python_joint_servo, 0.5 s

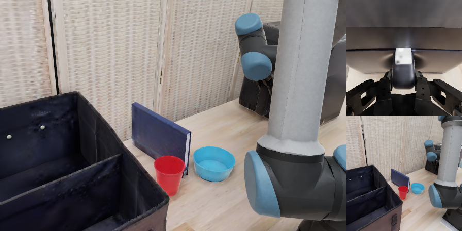R joints -221 -72 120 -162 -116 45, 447 -358 132, -2 -57 -82, -100 2 1, 31. Camera -119 588 567, 65 -60 -47, -65 -76 7
arm.servo_j([-3.861, -1.262, 2.101, -2.828, -2.027, 0.777])
arm.gripper.move(0.031)

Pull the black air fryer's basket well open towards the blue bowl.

arm.servo_j([-3.760, -1.318, 2.161, -2.785, -2.065, 0.879])
arm.gripper.move(0.000)
